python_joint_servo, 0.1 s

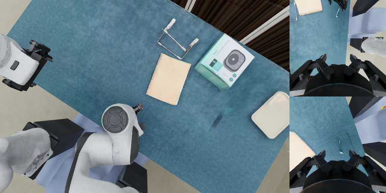R joints 2 3 28 -157 -5 160 105, 341 -45 75, 1 0 -100, -90 43 -1, 85. L joints -1 -40 0 -153 -1 112 44, 328 245 312, -2 -1 -100, -100 -1 2, 85. Camera 399 -99 890, 6 4 -100, 53 -85 0
right.servo_j([0.040, 0.044, 0.487, -2.743, -0.081, 2.790, 1.836])
right.gripper.move(0.085)
left.servo_j([-0.014, -0.706, 0.007, -2.672, -0.009, 1.950, 0.772])
left.gripper.move(0.085)

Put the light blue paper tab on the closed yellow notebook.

right.servo_j([0.064, 0.172, 0.432, -2.733, -0.294, 2.877, 2.001])
